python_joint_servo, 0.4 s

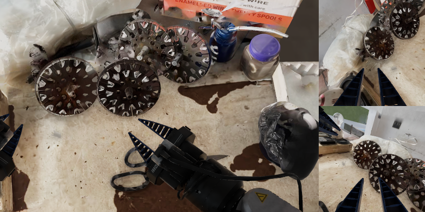R joints -11 -31 45 -102 48 4 -38, 400 39 98, 69 70 -18, 72 -63 31, 30. L joints 9 75 -20 -121 -4 12 53, 412 284 130, 81 -34 -47, -54 -73 -41, 28. Camera 138 12 825, 39 -2 -92, -5 -100 0
right.servo_j([-0.195, -0.548, 0.787, -1.773, 0.836, 0.067, -0.664])
right.gripper.move(0.030)
left.servo_j([0.159, 1.309, -0.354, -2.110, -0.064, 0.203, 0.920])
left.gripper.move(0.028)

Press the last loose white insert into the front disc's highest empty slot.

right.servo_j([-0.416, -0.484, 0.907, -1.642, 0.419, 0.159, -0.851])
left.gripper.move(0.029)
